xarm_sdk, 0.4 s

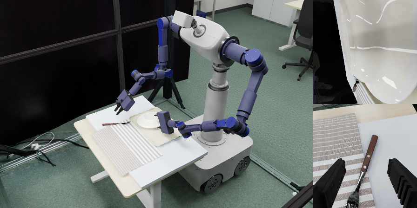R 578 -225 109, 67 -14 -73, -20 -98 1, 41. L 368 -28 59, -1 -89 -46, 0 46 -89, 79. Camera 1280 1293 1302, -47 -68 -56, -83 56 0
right.set_servo_cartesian([578.0, -225.4, 109.4, 179.5, -42.9, -11.3])
right.set_gripper_position(425)
left.set_servo_cartesian([368.1, -28.0, 59.1, -117.6, 0.0, 179.6])
left.set_gripper_position(815)

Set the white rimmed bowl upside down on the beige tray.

right.set_servo_cartesian([589.8, -230.1, 97.9, 180.5, -37.3, -19.6])
right.set_gripper_position(413)
left.set_servo_cartesian([367.6, -25.3, 56.4, -120.5, -0.1, 179.5])
